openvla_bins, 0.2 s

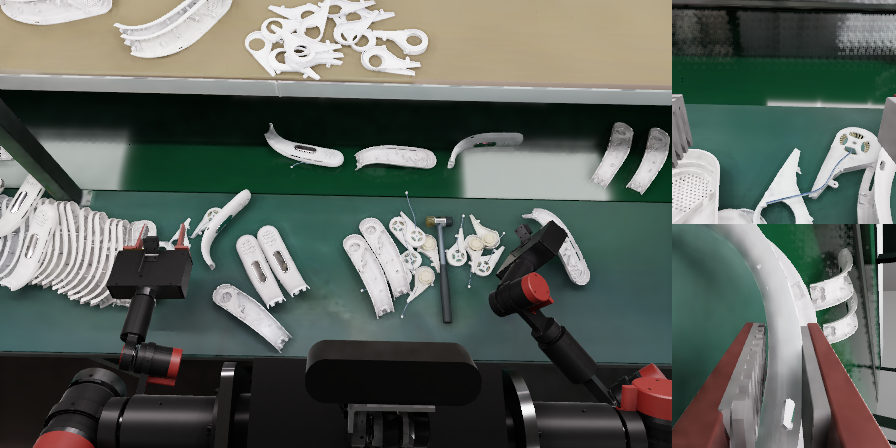R 472 12 1229, 56 -46 69, 41 -56 -71, 11. L -360 15 1151, 0 -73 68, 100 0 0, 70. Camera 1202, 1 -38 -92

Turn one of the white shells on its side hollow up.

127 127 128 128 127 129 0 128 128 128 128 128 128 255
